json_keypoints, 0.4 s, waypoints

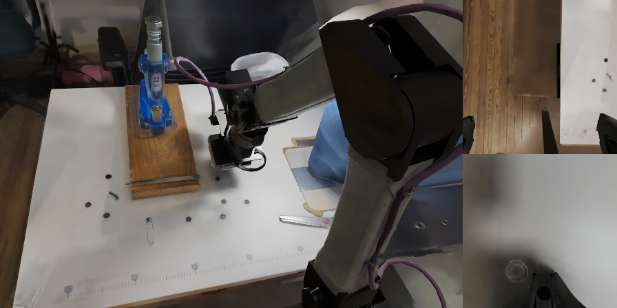R 357 -175 14, 35 4 -94, 7 -100 -1, 10. L 269 278 308, 45 2 -89, 1 -100 -1, 90. Camera -78 7 563, 62 -27 -74, -25 -96 14
{"right": {"points": [315.6, -179.3, 126.7, 356.0, -160.0, 14.4, 358.2, -189.9, 14.0]}, "left": {"points": [215.2, 275.6, 415.4, 269.9, 222.7, 307.6, 268.4, 332.3, 308.8]}}

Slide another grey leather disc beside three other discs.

{"right": {"points": [269.1, -170.5, 118.4, 305.2, -158.6, 3.6, 303.2, -187.9, 3.7]}, "left": {"points": [215.2, 275.6, 415.4, 269.9, 222.7, 307.7, 268.3, 332.3, 308.8]}}
